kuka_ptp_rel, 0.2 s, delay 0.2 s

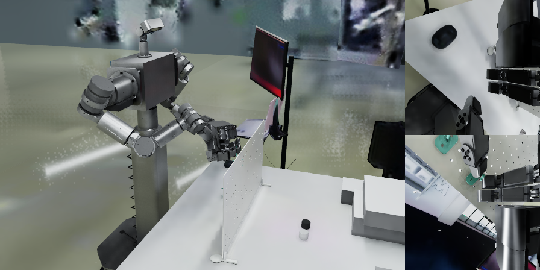R joints 147 -98 -126 -69 -114 -77 28, 479 -9 326, 97 20 12, 21 -97 -10, 11, tips -110 -57 137, -102 -70 133, -76 -84 132, -51 -80 43, -35 -101 42. L joints -50 -70 -103 87 -144 -66 -50, 258 317 172, -1 -22 -98, 100 -2 -1, 41, tips -108 56 142, -117 98 141, -94 115 142, -46 83 42, -29 104 40. Camera 898 -1679 1015, -32 88 -34, 94 34 0

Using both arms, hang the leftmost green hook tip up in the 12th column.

R: PTP_REL {A1 -0.19, A2 0.22, A3 -0.06, A4 -0.02, A5 0.04, A6 0.64, A7 -0.75}
R: GRIP(9.9)
L: GRIP(39.9)
